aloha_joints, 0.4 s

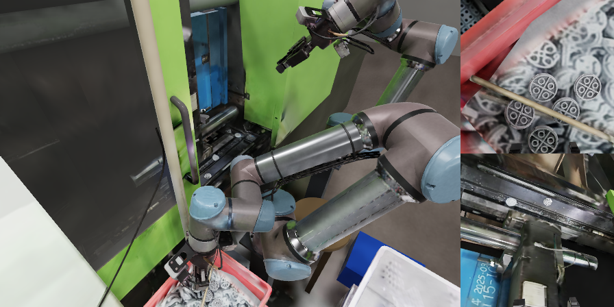R joints 160 -111 93 -106 -121 38, 146 103 519, 65 28 -71, -40 92 0, 38. L joints 130 -125 152 -125 -82 -10, 77 595 62, 3 21 -98, -79 61 11, 39. Camera -177 767 780, 47 -60 -64, -79 -62 0
[2.274, -2.181, 2.647, -2.190, -1.428, -0.176, 0.45, 2.800, -1.933, 1.620, -1.848, -2.104, 0.663, 0.43]

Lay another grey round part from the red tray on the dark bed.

[2.257, -2.122, 2.678, -2.277, -1.401, -0.191, 0.45, 2.800, -1.933, 1.620, -1.848, -2.104, 0.663, 0.43]
